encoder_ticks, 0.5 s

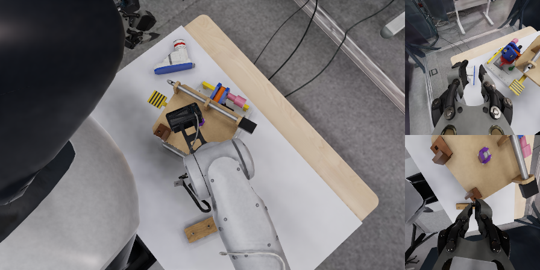R joints -45 -49 25 -128 -43 1 86, 267 -57 247, 12 27 -96, 96 -29 3, 4. L joints 8 -11 42 -118 15 21 25, 374 269 250, 80 -37 -47, -42 -91 0, 22. Camera 142 -192 1115, 17 20 -96, 76 -65 0
1536,1493,2329,595,1563,2063,3023,4,2141,1920,2524,708,2219,2287,2338,22

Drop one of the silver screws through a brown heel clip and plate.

1545,1499,2312,605,1558,2062,3007,0,2141,1920,2524,708,2219,2287,2338,23
